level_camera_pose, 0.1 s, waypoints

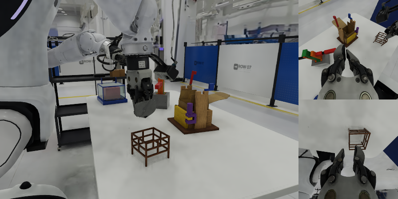R -20 155 490, 6 100 -2, 55 -5 -84, 30. L -37 56 785, 81 37 -45, -48 -2 -88, 0. Camera 267, 0 24 97, 100 0 0
R495539372506600498555495416030 L491514446581537455452498412000

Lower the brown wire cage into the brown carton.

R495545371505600497555495417030
